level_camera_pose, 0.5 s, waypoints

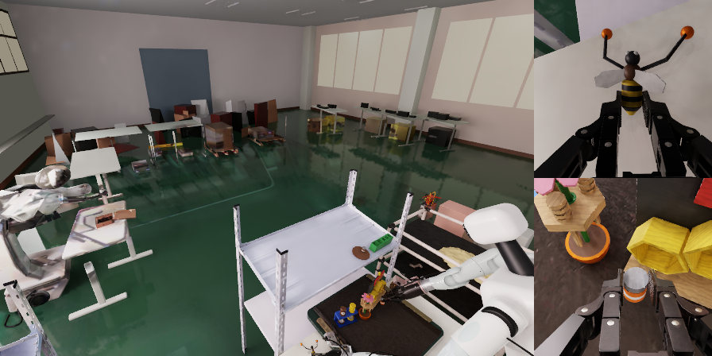R 698 1302 1097, -68 69 24, 36 3 93, 23. L 248 1385 819, -47 72 51, 88 32 36, 20. Camera 1421, 0 42 91, 100 0 0
R675826524432569524536503593023 L562846455453572551588532536020

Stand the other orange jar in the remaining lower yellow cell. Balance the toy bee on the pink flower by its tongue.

R675833521435564542554500584000 L562846455453572551588532536000
